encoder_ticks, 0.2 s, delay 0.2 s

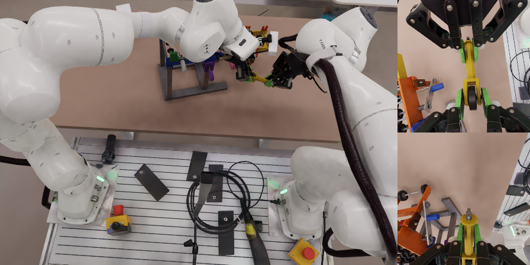R joints -6 -48 15 -158 44 110 80, 306 -238 185, 0 50 -86, -100 1 1, 14. L joints -45 1 -13 -116 -18 138 44, 307 -163 211, -1 -42 -91, -100 2 0, 28. Camera -258 -27 1010, 40 1 -92, 6 -100 1
1976,1506,2219,255,2545,3294,2958,14,1538,2061,1901,732,1849,3622,2549,28

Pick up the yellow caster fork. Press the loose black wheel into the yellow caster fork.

1976,1507,2219,256,2544,3295,2959,0,1537,2059,1901,730,1851,3624,2549,38
